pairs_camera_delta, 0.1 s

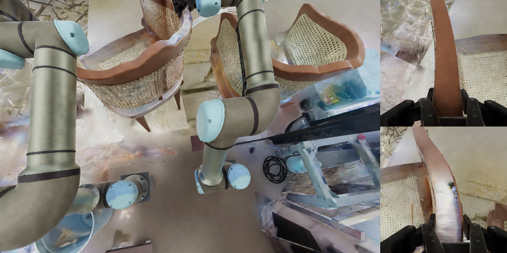R -29 -531 706, -26 -9 96, 90 -37 21, 46. L -531 -298 614, -27 0 96, 83 -50 23, 45. Camera 1313, 7 -26 -96

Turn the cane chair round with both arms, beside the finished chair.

R: position x=+9 y=+1 z=+1 rotation rx=-0.2 ry=+0.6 rz=+1.9 grip=-40 | L: position x=+0 y=-16 z=+4 rotation rx=-0.6 ry=+1.0 rz=+1.8 grip=-41
